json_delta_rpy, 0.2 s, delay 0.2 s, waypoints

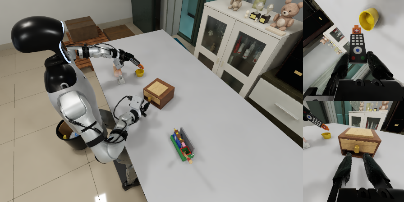R 301 -31 68, 84 52 -18, 53 -85 0, 25. L 358 304 128, 86 -1 -51, -40 60 -69, 38. Camera 63 -555 719, 31 59 -74, 89 -46 0

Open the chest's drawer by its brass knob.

{"right": {"position": {"x": 0.2, "y": 0.3, "z": -0.8}, "rotation": {"roll": 0.2, "pitch": -0.2, "yaw": -0.1}, "grip": 0.35}, "left": {"position": {"x": -1.1, "y": 1.0, "z": -3.4}, "rotation": {"roll": 15.3, "pitch": -6.9, "yaw": -18.2}, "grip": 0.00}}
